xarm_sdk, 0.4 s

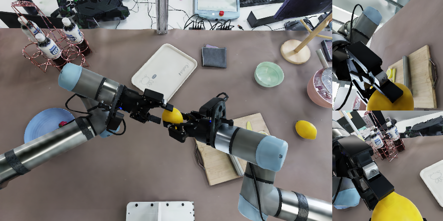R 395 -43 236, 44 73 -52, 60 -67 -44, 64. L 403 -25 247, -25 -89 -38, -18 43 -89, 88. Camera 212 -14 816, 35 -2 -94, -1 -100 1
right.set_servo_cartesian([394.8, -43.3, 235.8, -140.2, -47.2, 10.3])
right.set_gripper_position(618)
left.set_servo_cartesian([403.3, -24.7, 247.5, -113.4, -15.3, 170.8])
left.set_gripper_position(850)

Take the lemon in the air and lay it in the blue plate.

right.set_servo_cartesian([394.9, -43.3, 235.7, -140.0, -47.2, 10.2])
right.set_gripper_position(226)
left.set_servo_cartesian([390.4, -48.7, 235.3, -113.5, -15.4, 170.9])
